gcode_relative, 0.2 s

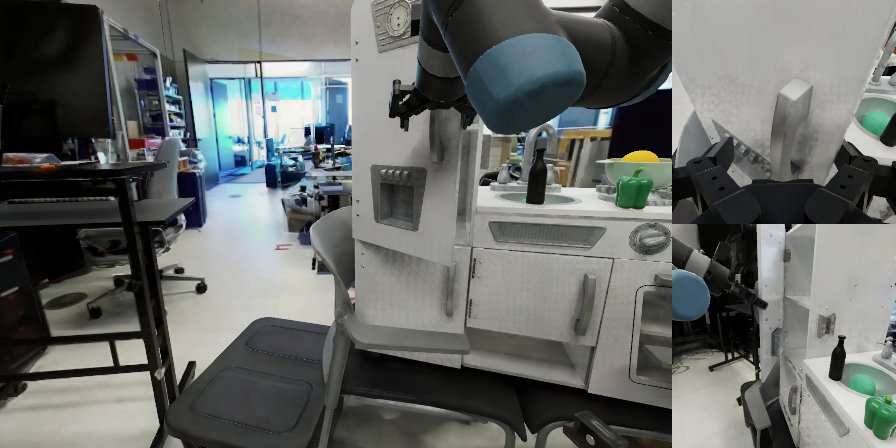R 688 72 156, 76 -42 -50, -48 -87 1, 85. Camera 204 405 133, 92 -30 -25, -31 -95 -2

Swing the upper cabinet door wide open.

G91 G1 X-3.4 Y10.8 Z0.2 A0.0 B-0.1 C-0.2 S85.0
